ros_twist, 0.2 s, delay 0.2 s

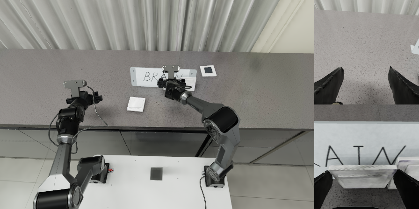R 434 -70 74, 77 -3 -64, -3 -100 0, 86. L 277 312 161, 83 13 -55, 13 -99 -4, 65. Camera -176 -23 785, 54 3 -84, 3 -100 -1

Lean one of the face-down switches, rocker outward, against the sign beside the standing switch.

right_twist: {linear: {x: 0.000, y: 0.000, z: 0.000}, angular: {x: 0.00, y: 0.00, z: 0.00}}
right_gripper: {position: 0.097}
left_twist: {linear: {x: 0.081, y: -0.126, z: -0.018}, angular: {x: -0.22, y: 0.43, z: -0.26}}
left_gripper: {position: 0.097}
